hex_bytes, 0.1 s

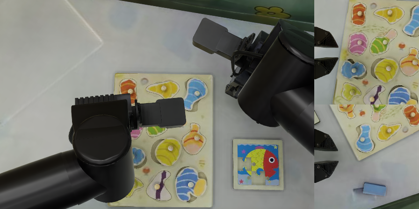R 162 948 237, -8 99 8, 47 -3 88, 19. L -91 955 129, -6 100 0, 11 1 -99, 19. Camera 1035, 0 98 20, 100 0 0

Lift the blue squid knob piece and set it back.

8037F980D7FA7E17D6D1C80F82B8148117D6826D18
